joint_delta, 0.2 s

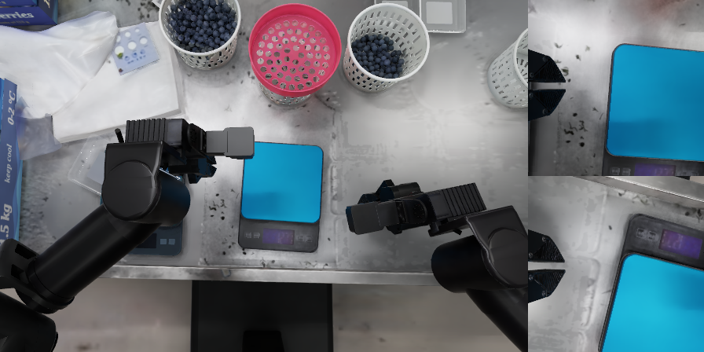R joints -7 -49 35 -117 35 29 75, 322 -208 91, 2 19 -98, 98 19 5, 7. L joints -31 31 -52 -102 -42 52 -86, 404 130 106, -3 -14 -99, -100 -3 3, 7. Camera 297 23 878, 11 -1 -99, 2 -100 2

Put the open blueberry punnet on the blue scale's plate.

R520459462492466480494525 L521568507442511454495508
